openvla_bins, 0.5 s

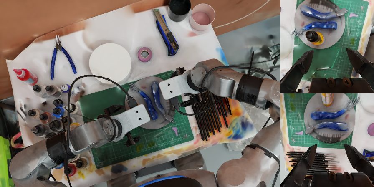R 106 -3 833, -33 27 90, -32 -93 16, 70. L -28 84 819, 37 -3 93, 44 89 -15, 82. Camera 866, 0 -16 -99

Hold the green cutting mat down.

128 131 138 128 129 130 216 128 129 139 128 128 128 255
